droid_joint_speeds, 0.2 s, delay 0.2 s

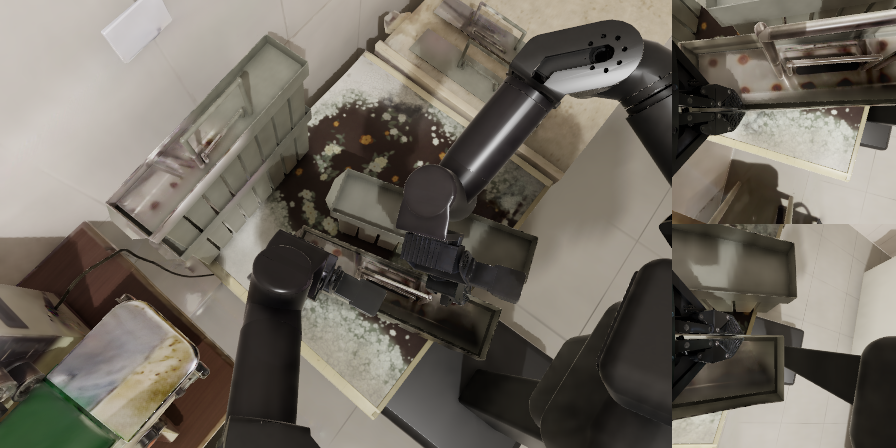R joints 74 -160 -57 -110 -15 -27 69, 199 -42 184, -42 -13 -90, -25 97 -2, 3. L joints -115 29 -133 -92 3 -23 -55, 445 126 175, 0 0 -100, -19 98 0, 4. Camera 341 192 1065, 16 -21 -96, -79 -62 0

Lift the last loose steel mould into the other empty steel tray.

[-0.21, 0.08, -0.10, -0.12, -0.24, -0.01, 0.14, 1.00, -0.20, 0.07, 0.05, -0.06, 0.16, -0.08, -0.16, 1.00]
